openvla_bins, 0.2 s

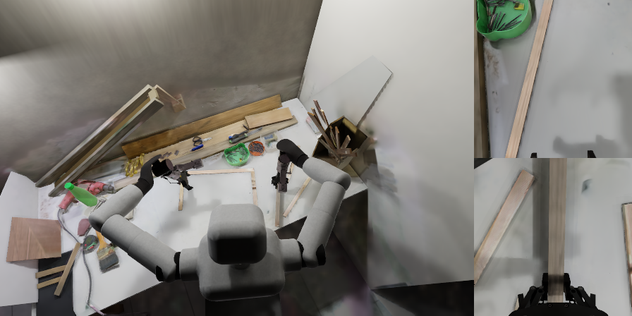R 232 158 1364, -2 72 69, -99 -9 7, 20. L -261 127 1336, 32 33 89, 29 86 -42, 69. Camera 1311, -2 -51 -86

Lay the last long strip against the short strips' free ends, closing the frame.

128 128 128 128 128 128 29 120 132 124 126 128 125 254
